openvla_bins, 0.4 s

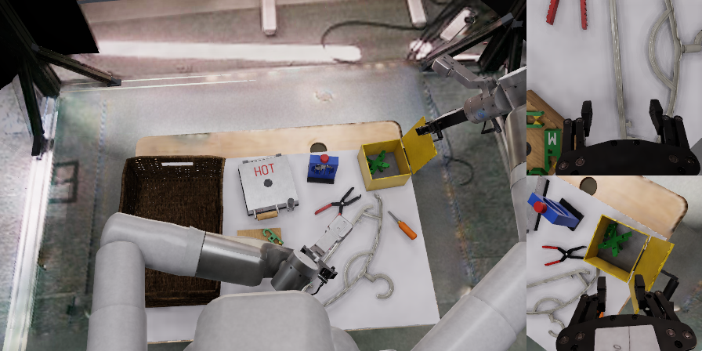R 389 -115 1126, -42 17 89, 79 -42 45, 30. L 137 208 1148, 32 5 95, 75 60 -28, 61. Camera 1238, -2 -41 -91

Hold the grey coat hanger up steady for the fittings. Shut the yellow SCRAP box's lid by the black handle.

140 127 127 127 125 157 110 164 136 136 127 127 122 227
